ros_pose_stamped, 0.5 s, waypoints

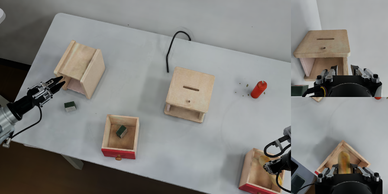R 393 -368 121, 11 8 -99, 60 -80 0, 32. L 514 362 131, 79 -61 -1, 1 0 100, 37. Camera 109 -39 1094, 39 10 -91, 24 -97 0
right_pose: {position: {x: 0.3929, y: -0.3682, z: 0.1214}, orientation: {x: -0.947, y: -0.314, z: -0.065, w: 0.023}}
right_gripper: {position: 0.0317}
left_pose: {position: {x: 0.5139, y: 0.3622, z: 0.1315}, orientation: {x: 0.635, y: 0.315, z: 0.312, w: 0.632}}
left_gripper: {position: 0.0374}

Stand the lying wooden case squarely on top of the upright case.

right_pose: {position: {x: 0.3930, y: -0.3683, z: 0.1214}, orientation: {x: -0.947, y: -0.315, z: -0.064, w: 0.023}}
right_gripper: {position: 0.0001}
left_pose: {position: {x: 0.5638, y: 0.3234, z: 0.1340}, orientation: {x: 0.632, y: 0.310, z: 0.311, w: 0.639}}
left_gripper: {position: 0.0367}
